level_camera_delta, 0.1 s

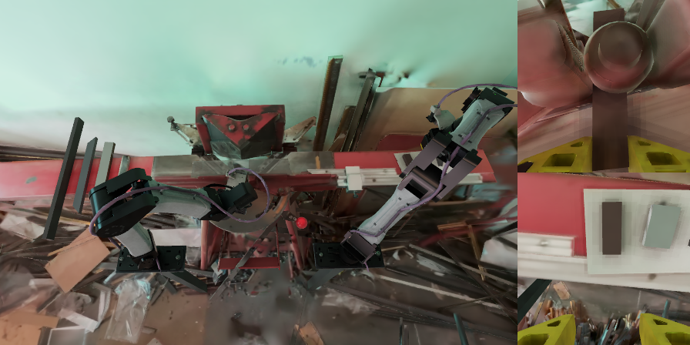R 533 760 482, -3 99 16, 99 1 13, 36. L -91 903 390, 14 79 59, 97 0 -24, 19. Camera 919, -2 88 47, 100 2 0

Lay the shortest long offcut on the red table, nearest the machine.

R500500500500500500501 L496500490500500500481
